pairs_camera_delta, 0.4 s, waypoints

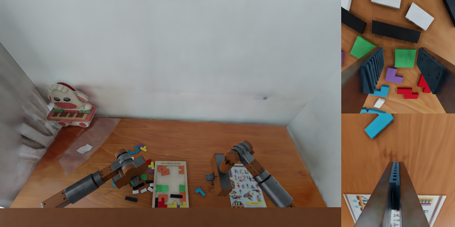R 213 342 800, -3 65 76, 0 -76 65, 0. L -185 346 836, 1 66 75, -81 44 -38, 42. Base. Camera 885, 0 -66 -75

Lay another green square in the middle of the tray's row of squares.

R: position x=+0 y=+0 z=+0 | L: position x=-11 y=+4 z=+8 rotation rx=+0.2 ry=+0.5 rz=+1.4 grip=-1 | base forward=+0 left=+0 turn_left=+0.0
